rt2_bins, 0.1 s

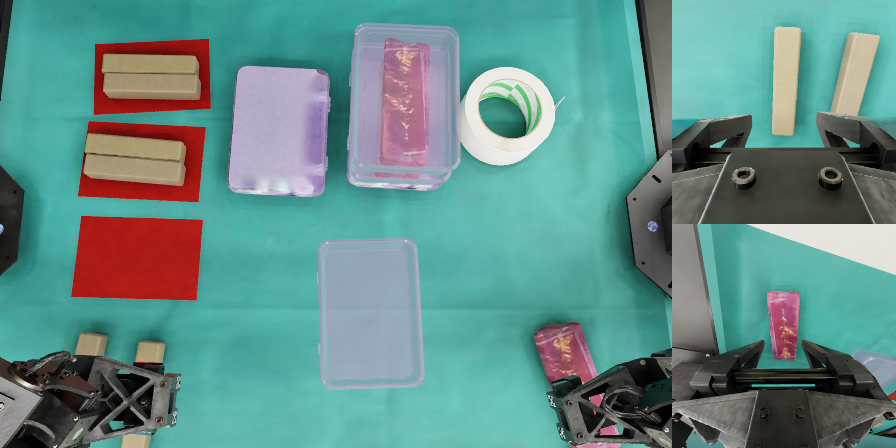R -184 -289 57, 0 0 -100, -25 97 0, 64. L -181 212 86, -3 -2 -100, 5 100 -2, 53. Camera -134 10 680, 21 -3 -98, 0 -100 3

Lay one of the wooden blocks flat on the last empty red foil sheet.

0 128 128 128 128 128 128 1 128 128 125 128 128 128 52
